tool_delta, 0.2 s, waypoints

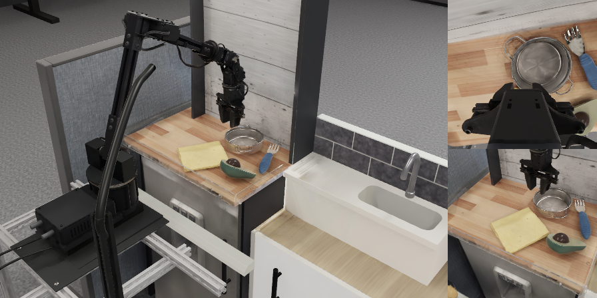R 15 586 1104, 1 100 2, 62 1 -78, 26. Camera 657, 0 52 85, 100 0 0

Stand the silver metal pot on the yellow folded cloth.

R510488510499497490501
